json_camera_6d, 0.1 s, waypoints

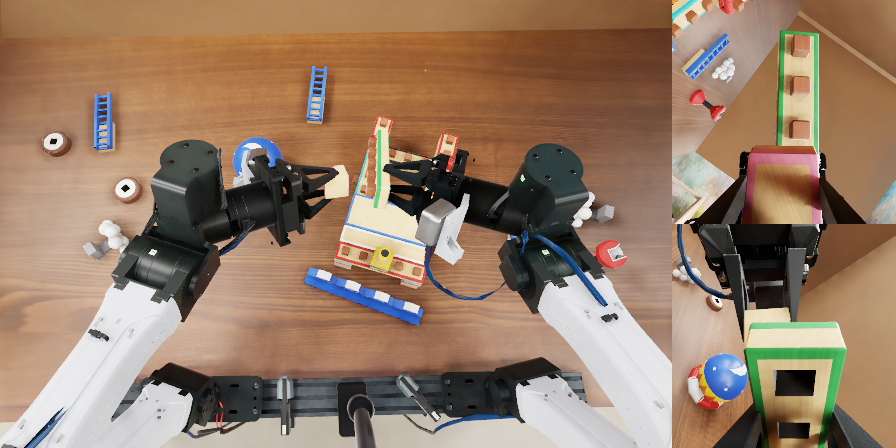R 67 -58 544, -94 -27 20, 10 -79 -61, 31. L -8 -52 551, 88 -30 38, -1 -80 -59, 31. Camera 780, 0 -30 -95
{"right": {"position": [0.067, -0.058, 0.544], "rotation": [-0.323, 0.555, -0.766, 0.097, -0.786, -0.611], "gripper": 0.031}, "left": {"position": [-0.008, -0.052, 0.551], "rotation": [-0.483, -0.514, 0.709, -0.015, -0.805, -0.593], "gripper": 0.031}}

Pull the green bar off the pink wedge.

{"right": {"position": [0.071, -0.055, 0.557], "rotation": [-0.297, 0.535, -0.791, 0.103, -0.806, -0.583], "gripper": 0.000}, "left": {"position": [-0.009, -0.053, 0.549], "rotation": [-0.436, -0.524, 0.731, -0.019, -0.807, -0.590], "gripper": 0.000}}
